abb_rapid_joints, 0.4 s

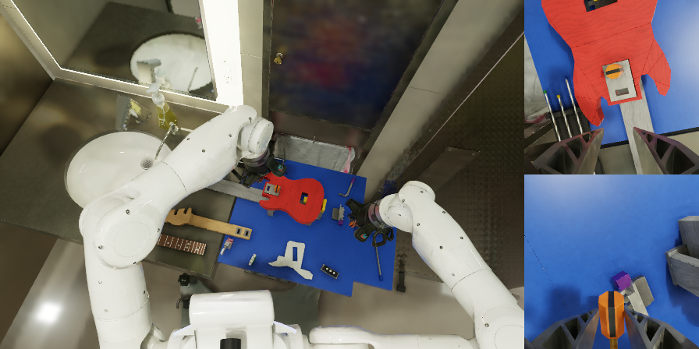R joints -88 26 77 -114 5 -32 52, 357 -345 100, 19 17 -97, 59 77 25, 15. L joints -44 -89 41 -69 -62 12 -68, 479 -62 199, 11 -14 -98, -84 51 -17, 25. Camera 40 -39 1083, 44 -2 -90, -2 -100 1
T_ROB_R: MoveAbsJ [-87.7,25.7,77.3,-113.7,5.0,-32.0,51.7], vmax, fine, tool0;
T_ROB_R: g_MoveTo 15.3;
T_ROB_L: MoveAbsJ [-43.6,-89.2,41.4,-68.9,-62.1,11.7,-68.2], vmax, fine, tool0;
T_ROB_L: g_MoveTo 25.3;

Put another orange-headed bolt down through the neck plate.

T_ROB_R: MoveAbsJ [-88.4,25.9,82.0,-115.0,20.6,-27.3,56.4], vmax, fine, tool0;
T_ROB_R: g_MoveTo 0.0;
T_ROB_L: MoveAbsJ [-53.4,-81.8,40.3,-84.1,-57.2,6.8,-64.8], vmax, fine, tool0;
T_ROB_L: g_MoveTo 25.7;
